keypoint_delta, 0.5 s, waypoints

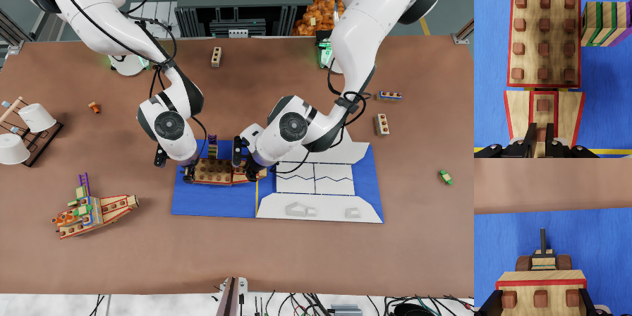R -178 823 248, -5 100 0, 7 1 100, 78. L 19 804 239, -30 95 0, 5 1 100, 13. Camera 936, -2 94 33, 100 2 0

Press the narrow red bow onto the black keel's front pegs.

R500500500503500540498500460 L498503498499499486501499511
